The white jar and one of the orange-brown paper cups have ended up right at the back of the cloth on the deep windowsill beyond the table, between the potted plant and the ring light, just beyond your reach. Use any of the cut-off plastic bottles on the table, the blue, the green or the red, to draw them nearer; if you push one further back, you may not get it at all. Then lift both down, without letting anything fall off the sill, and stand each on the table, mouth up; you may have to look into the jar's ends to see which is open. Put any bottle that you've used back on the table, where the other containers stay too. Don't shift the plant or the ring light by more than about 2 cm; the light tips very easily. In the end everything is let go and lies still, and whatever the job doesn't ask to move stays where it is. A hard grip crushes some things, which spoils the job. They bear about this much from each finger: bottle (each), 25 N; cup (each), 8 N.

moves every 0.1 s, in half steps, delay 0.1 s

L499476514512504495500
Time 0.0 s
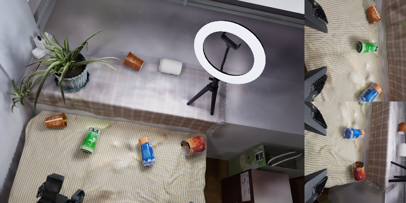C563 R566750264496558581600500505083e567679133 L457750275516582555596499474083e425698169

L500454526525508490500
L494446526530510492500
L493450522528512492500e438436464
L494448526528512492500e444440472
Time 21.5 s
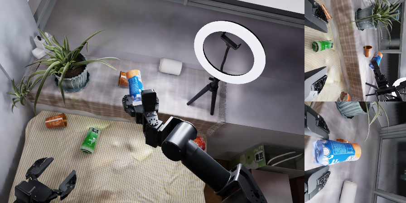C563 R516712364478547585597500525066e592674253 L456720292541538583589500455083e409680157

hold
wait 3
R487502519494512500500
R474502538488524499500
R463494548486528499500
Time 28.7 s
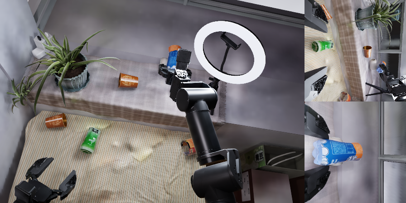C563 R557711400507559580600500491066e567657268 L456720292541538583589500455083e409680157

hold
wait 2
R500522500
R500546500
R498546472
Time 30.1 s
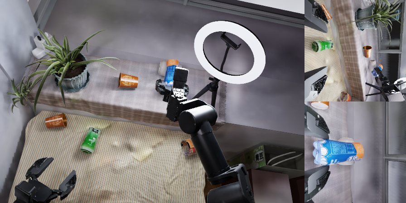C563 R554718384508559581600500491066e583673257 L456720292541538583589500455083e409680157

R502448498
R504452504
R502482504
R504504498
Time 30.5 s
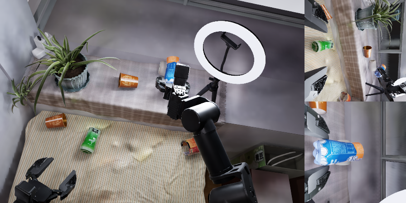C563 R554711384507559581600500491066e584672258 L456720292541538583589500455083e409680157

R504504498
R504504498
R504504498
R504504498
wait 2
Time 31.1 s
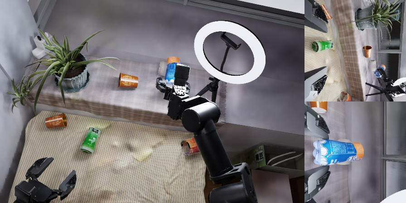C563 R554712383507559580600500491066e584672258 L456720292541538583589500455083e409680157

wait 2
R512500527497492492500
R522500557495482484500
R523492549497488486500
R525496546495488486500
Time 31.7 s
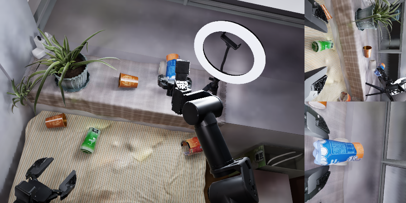C563 R556712390505560580600494499066e581665262 L456720292541538583589500455083e409680157

R524504559493482482500
R525494546495490486500
R523508521497498492500
R517534509498498494500
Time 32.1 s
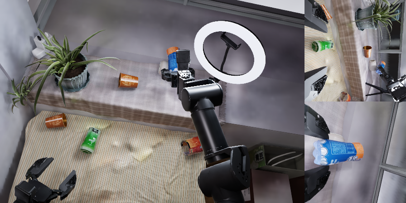C563 R560712399502563578599486509066e570654268 L456720292541538583589500455083e409680157

R504526500
R501508492
R498508474
R493510460
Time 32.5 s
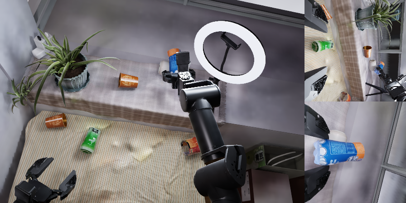C563 R561716398504563578598483509066e569655268 L456720292541538583589500455083e409680157

R486510443
R480512431
R479512427
R480512431e562532460
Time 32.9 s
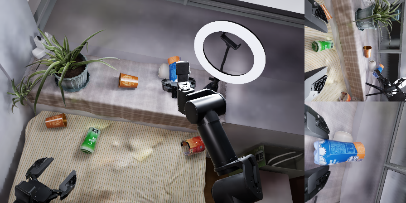C563 R560717387504563577598483508066e584664261 L456720292541538583589500455083e409680157

R483506457e539514475
R490504469
R490504465
R496504474
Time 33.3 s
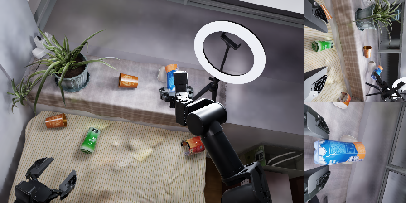C563 R558719377503563577598484509066e592668256 L456720292541538583589500455083e409680157

R495502486
R495498490
R498472494
R498442498
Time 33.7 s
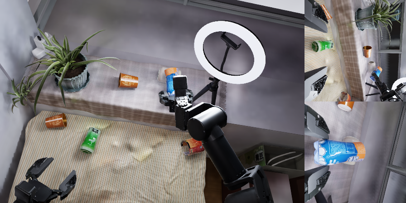C563 R557719373503564577598484510066e595669254 L456720292541538583589500455083e409680157

R500446506
R500474506
hold
hold
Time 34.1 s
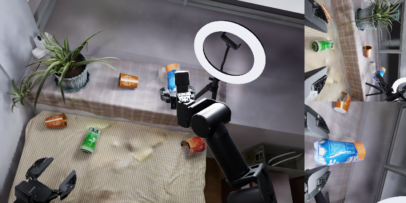C563 R557712374503563577598484510066e594667255 L456720292541538583589500455083e409680157

hold
R498502530497506508500
R494502559491512515500
R494496559491512513500
R500494560491514513500
R500502568489516515500
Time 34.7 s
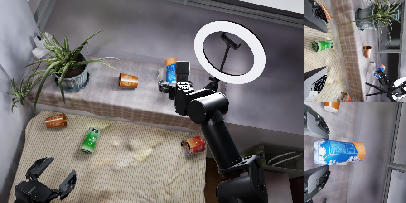C563 R556713383502568573600492504066e585661262 L456720292541538583589500455083e409680157

R499500554491512513500
R510512527494508506500
R515532513498506502500
R504528498
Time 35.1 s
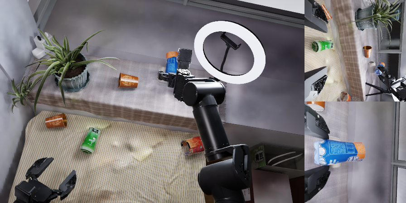C563 R555714392501572570600500498066e570652269 L456720292541538583589500455083e409680157

R499512488
R496512466
R493514450
R488516435
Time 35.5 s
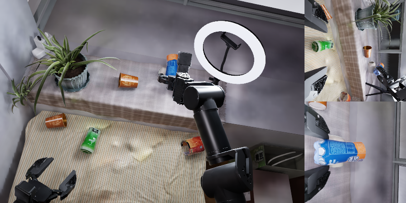C563 R556716389503571570600500496066e575657266 L456720292541538583589500455083e409680157

R483514427
R484512441e550536467
R484510443e544530467
R488508435
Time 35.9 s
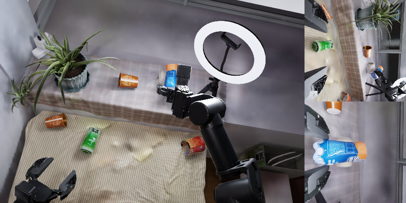C563 R554718376502572569600500496066e587667259 L456720292541538583589500455083e409680157

R486508445
R487504455
R491502456
R494504468
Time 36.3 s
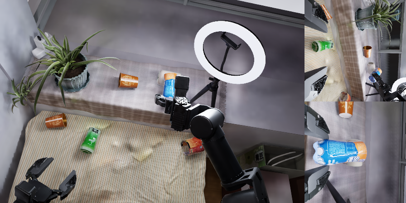C563 R553720365502572569600500497066e593672253 L456720292541538583589500455083e409680157

R495500482
R497498486
R497470492
R498440498
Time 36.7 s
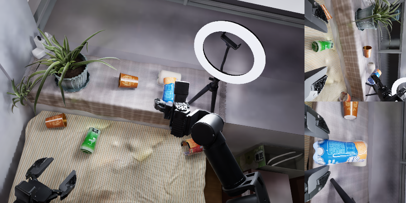C563 R552720360502572569600500497066e596674250 L456720292541538583589500455083e409680157

R498446506
R498476506
hold
hold
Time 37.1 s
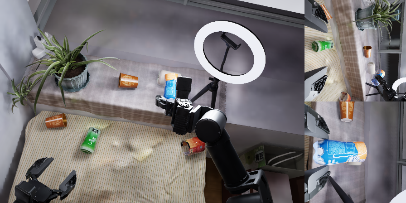C563 R552712361502572570600500497066e595672252 L456720292541538583589500455083e409680157

R472514500492498501500
R444526502484496499500
R432526504482494499500
R444532508482496499500
R452538507482498499500
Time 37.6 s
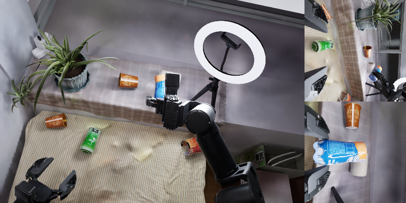C563 R542717361500579562600500500066e587670257 L456720292541538583589500455083e409680157

R458536505486498501500
R474532506490498501500
R488532507492498499500
R492528506492498499500
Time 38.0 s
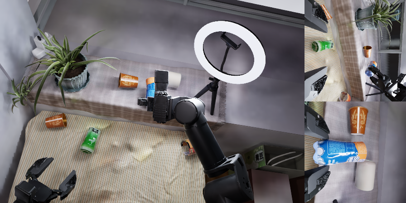C563 R534725362499584554600500502066e578667262 L456720292541538583589500455083e409680157

R492522505494500500500
R496516504
R496516504496500500500e495484508
R494512502e495480508
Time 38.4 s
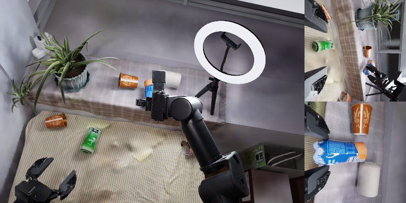C563 R533730362498586550600501502066e575666264 L456720292541538583589500455083e409680157

R502508506
R500512502
R500514502
R498510500
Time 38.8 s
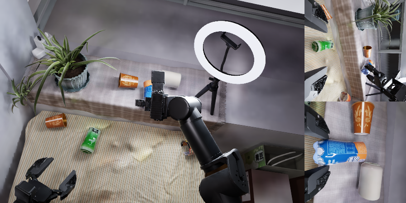C563 R533732363499587550600500502066e574664265 L456720292541538583589500455083e409680157

R498504500
hold
hold
R498500500500500500514
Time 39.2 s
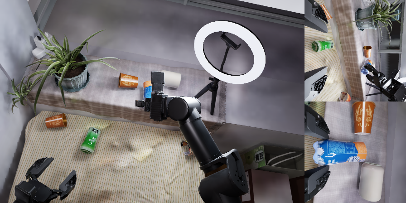C563 R533733363499587550600500502066e574664264 L456720292541538583589500455083e409680157

R498500500500500500506
hold
hold
hold
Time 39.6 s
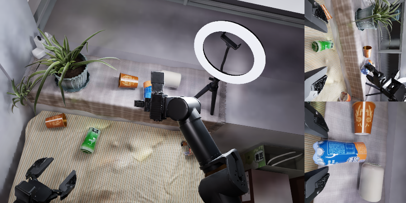C563 R532733362499587550600500502072e575665264 L456720292541538583589500455083e409680157

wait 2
R500500504516500501500
R500498506532500500500
R498506496536498502500
R490504495538496502500
R492504495538498502500
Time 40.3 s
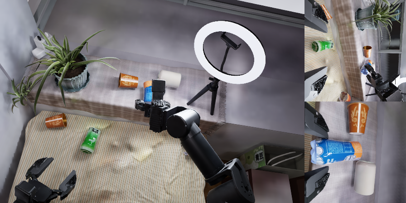C563 R534731365499573568600499502072e583674257 L456720292541538583589500455083e409680157

R490506493536498502500
R492506493534498502500
R496506494534498502500
R498508496536498502500
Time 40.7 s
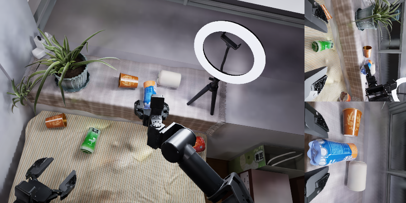C563 R533730366499551586600499502072e589683248 L456720292541538583589500455083e409680157

R498510494536498502500
R499514492518500501500
R501516492
hold
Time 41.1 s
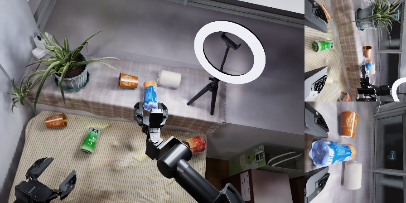C563 R532731365498534594600499503072e589689242 L456720292541538583589500455083e409680157

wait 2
R500498500500500500494
R500498500500500500494
R500500500500500500487
R500500500500500500488
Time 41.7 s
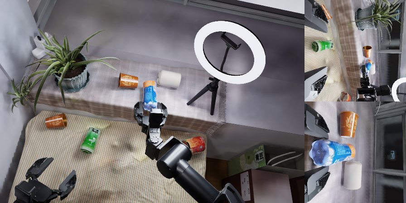C563 R532731365498534594600500503067e589689242 L456720292541538583589500455083e409680157

R500500500500500500491
R500500500500500500494
R500500500500500500494
R500500500500500500504
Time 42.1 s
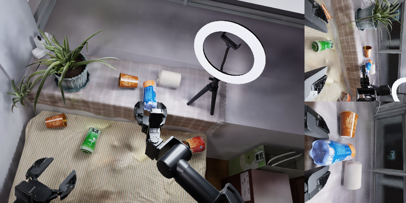C563 R532731365498534594600500503066e589689242 L456720292541538583589500455083e409680157

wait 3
R505456508494502500500
R509412515490506501500
R520384537490508501500
R525394548490508501500
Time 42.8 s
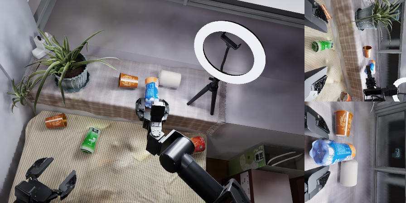C563 R534722367501540592600500499066e590684245 L456720292541538583589500455083e409680157

R536422556490508501500
R538446556490508501500
R544464555490508501500
R542472557492506501500
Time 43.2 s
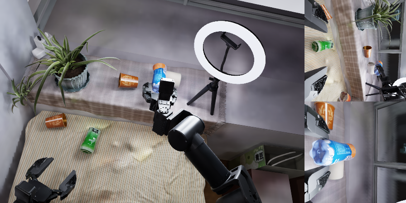C563 R540709377505548588600500494066e589675254 L456720292541538583589500455083e409680157

R546480561490508501500
R548486561490508501500
R531488538496504500500
R532496538496504500500
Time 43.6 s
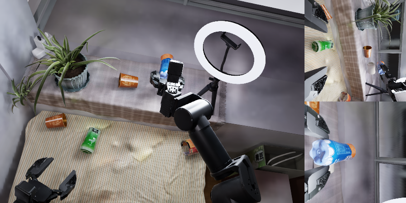C563 R548705388508553584600501490066e583666261 L456720292541538583589500455083e409680157

R535506550492504501500
R550500561492508499500
R539498540494506498500
R521516515
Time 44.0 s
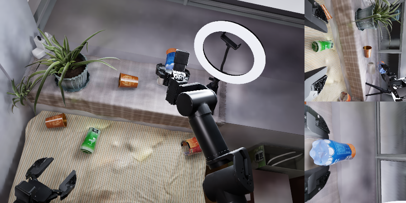C563 R554706397510557582599501488066e575659266 L456720292541538583589500455083e409680157

R508536501
R500548498
R500548498
R499528492
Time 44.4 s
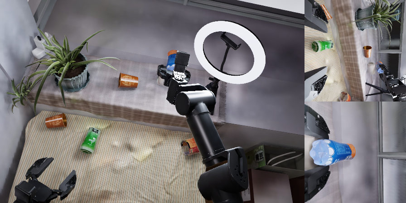C563 R556712399511557581599500487066e572659267 L456720292541538583589500455083e409680157

R499512486
R496504470
R493504454
R490504437
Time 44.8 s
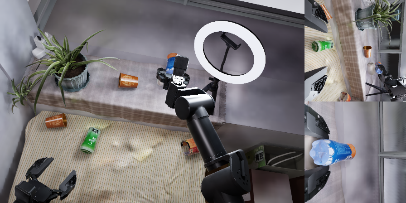C563 R556713395512557581599500486066e576662264 L456720292541538583589500455083e409680157

R483504427e570532461
R484506443e550520471
R484506443
R484506431
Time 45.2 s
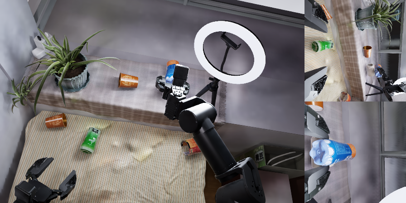C563 R554712383512557581599500486066e588668258 L456720292541538583589500455083e409680157

R488506445
R486504445
R488502433
R488502445
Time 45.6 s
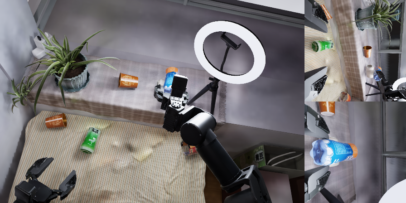C563 R553712371512557581599500486066e595672252 L456720292541538583589500455083e409680157

R489500455
R491500454
R494502468
R495504480
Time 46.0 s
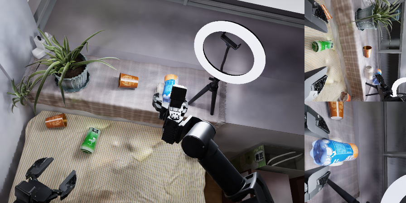C563 R551711362511557581599500487066e599674247 L456720292541538583589500455083e409680157

R497502484
R499476490
R500448496
R502454504
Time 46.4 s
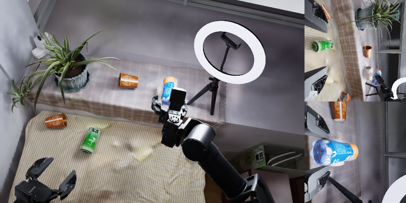C563 R550709359511558580599500487066e600674247 L456720292541538583589500455083e409680157

R502480504
hold
hold
R477504516500492500500
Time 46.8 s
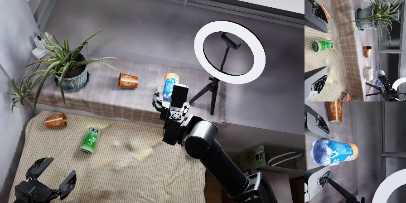C563 R550705360511557581599500487066e600673248 L456720292541538583589500455083e409680157

R450506531500482500500
R438504536500480500500
R442504538500480498500
R440504540500478498500
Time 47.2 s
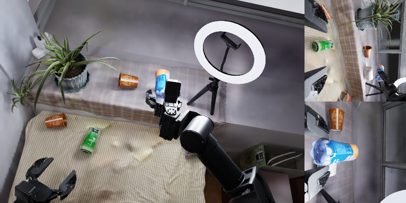C563 R540706365501558582600500499066e596671252 L456720292541538583589500455083e409680157

R444504540500480498500
R444504540498482500500
R440506540498480500500
R444504538500480498500
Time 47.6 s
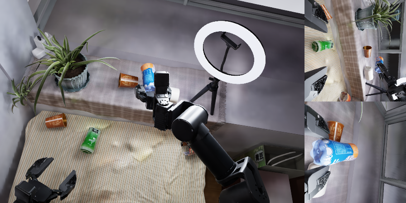C563 R528707373488558580599501514066e589667258 L456720292541538583589500455083e409680157

R446506538500480498500
R444506540500480498500
R446504540500482498500
R471518522500490500500
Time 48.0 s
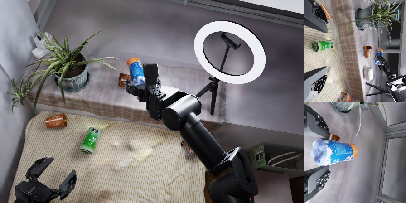C563 R515709380476559578596500529066e580663263 L456720292541538583589500455083e409680157

R497532508
R506544502
R500544498
R498526494
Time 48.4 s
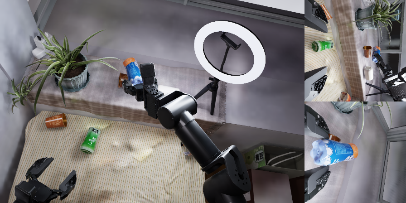C563 R514714382474558577595500532066e576663264 L456720292541538583589500455083e409680157

R499512488
R502506474
R506506464
R507508459
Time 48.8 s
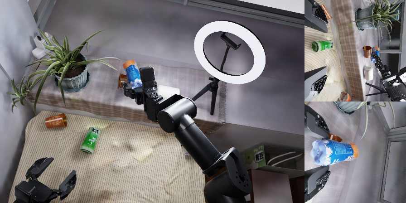C563 R514716379474558577595500531066e579665263 L456720292541538583589500455083e409680157

R507508459e535506486
R507506459e535504486
R508504461
R508504461
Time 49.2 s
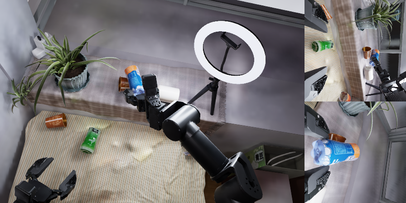C563 R516716372474558577595500531066e586667260 L456720292541538583589500455083e409680157

R508504461
R506504470
R503504480
R499486490
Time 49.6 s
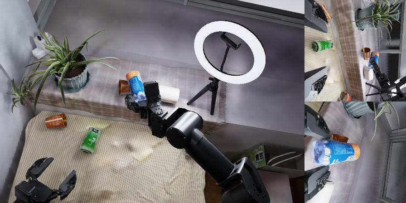C563 R518716366474558577595500532066e591668257 L456720292541538583589500455083e409680157

R500470496
R498456502
R500452504
R500470502
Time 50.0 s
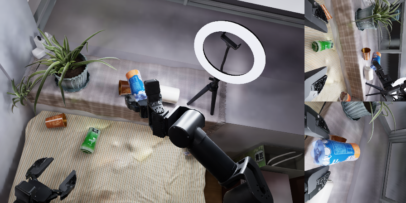C563 R517711365474559577595500532066e592666257 L456720292541538583589500455083e409680157

R502488502
hold
hold
hold
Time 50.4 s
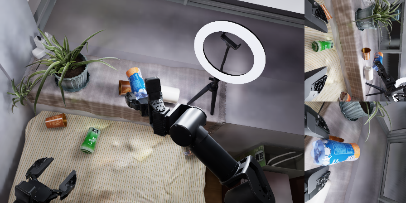C563 R518709365474558577595500532066e593666257 L456720292541538583589500455083e409680157

hold
R504506472
R510514443500502500500
R509520429
R505524430500502502500
R508528433
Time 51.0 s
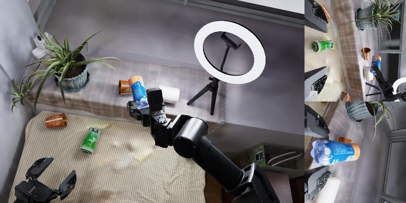C563 R520712355476558578595500530066e599669251 L456720292541538583589500455083e409680157

R508532435500502500500
R510536439
R508540439502500502500
R512544439
